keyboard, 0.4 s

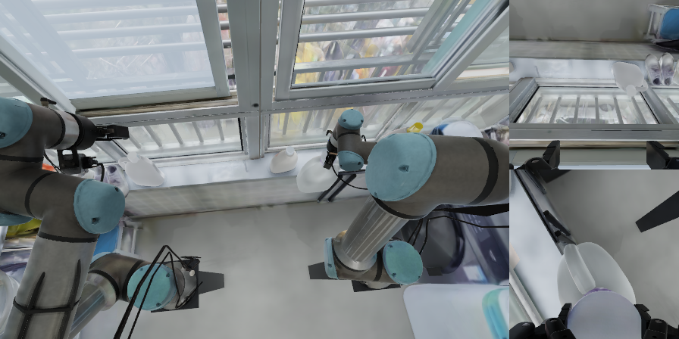R 310 997 478, 1 100 0, -42 0 -91, 67. L -394 566 343, -6 89 45, -99 -1 -11, 88. Camera 1339, -1 92 40, 100 1 0

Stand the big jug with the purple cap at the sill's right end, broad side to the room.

R> d45 f5 w68 x40
